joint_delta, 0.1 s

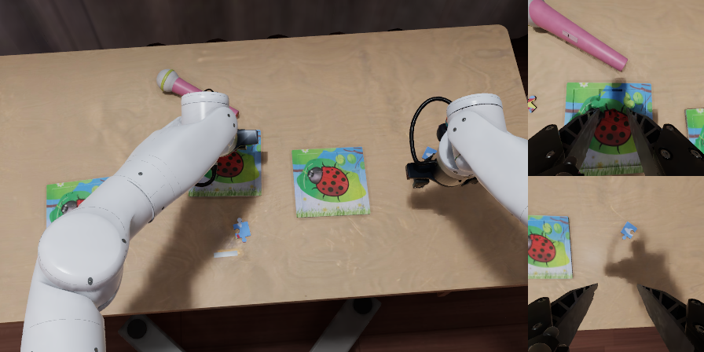R joints 0 -26 -19 -86 140 58 -49, 437 -367 103, 6 -7 -100, -5 -100 7, 57. L joints 13 -86 18 -40 -139 39 37, 585 16 28, 29 -8 -95, -8 -100 6, 39. Camera 90 -11 1091, 37 -4 -93, -10 -99 0

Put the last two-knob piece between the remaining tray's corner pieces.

R500500500500500500500501 L499499500502500500501496
